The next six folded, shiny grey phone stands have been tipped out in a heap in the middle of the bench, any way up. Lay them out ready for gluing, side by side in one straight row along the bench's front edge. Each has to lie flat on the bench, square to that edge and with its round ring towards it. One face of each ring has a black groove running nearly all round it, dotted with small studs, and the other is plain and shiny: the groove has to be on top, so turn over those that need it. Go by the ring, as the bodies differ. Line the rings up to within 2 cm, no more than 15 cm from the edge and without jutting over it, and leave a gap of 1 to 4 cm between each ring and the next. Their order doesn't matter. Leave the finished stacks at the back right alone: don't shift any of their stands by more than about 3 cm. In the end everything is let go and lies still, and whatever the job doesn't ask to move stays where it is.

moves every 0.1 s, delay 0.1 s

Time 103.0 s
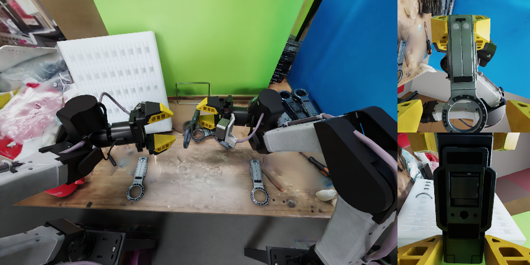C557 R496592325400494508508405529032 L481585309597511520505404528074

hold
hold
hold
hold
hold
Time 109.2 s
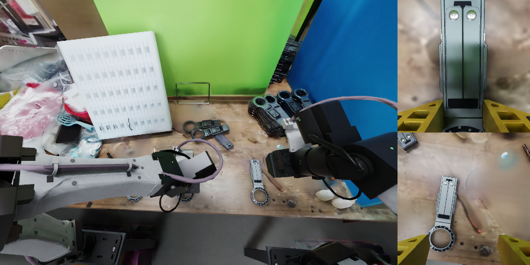C557 R553605296498593537599498512057 L484640290503596527600497498032

R499503497 L495501503502501503490
R499502498 L496501502
R500501498 L497501501
L497501500
L498501500
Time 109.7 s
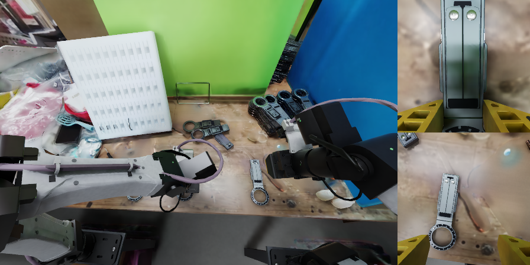C557 R553605295496593535599500512057 L483640291501596529600499498032

L498501499
L498501499
L499501499
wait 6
R489502512499506502500 L499499499499500500523
R478503523498512504500 L499498499500500499523
R460503541496524508500 L499497499500500499520
R448496556498535511500 L499496498
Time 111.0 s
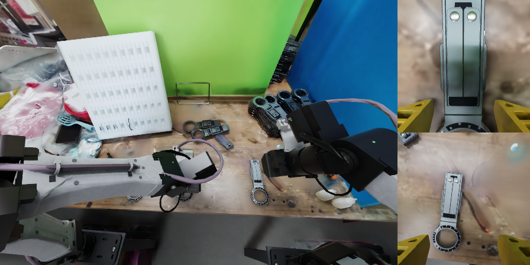C557 R550609297496595530600502507057 L483640291501596529600500497053

R443493564499546513500 L499490497501501497500
R443494564498554513500 L499484496502501495500
R444495563498559513500 L497472495503503494500
R446497560498561512500 L494463494504505494500
R450500556500560511500 L475458499503511498507
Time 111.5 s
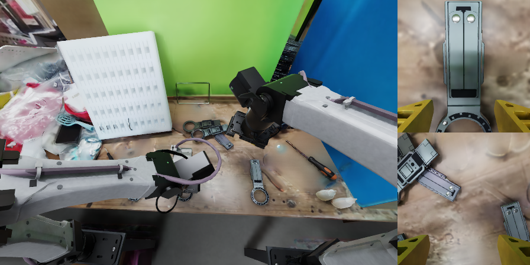C557 R529609322497597524588513455057 L483636291504595531600497496053

R453502553501558510500 L457458505503516502507
R464510548502550507500 L442462511503518504500
R472519545502543506500 L437466515502518504500
R489525531501531501500 L435471514501516504500
R500528520499520498500 L436474513500514502500
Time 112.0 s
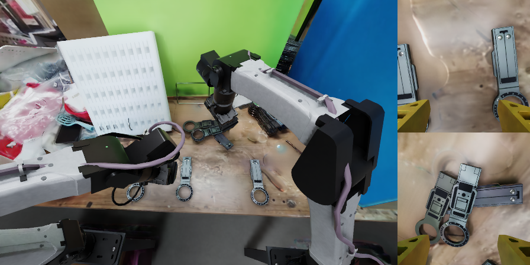C557 R515613340501598521545518413057 L463619295506594534599500483060

R504517511500512497500 L442476510499511501500
R502507510502507498500 L448478508499510500500
R502501510503505498500 L463482505499510499500
R502501510503503498500 L475482505501509497500
R501501509503502498500 L491484504502508496500
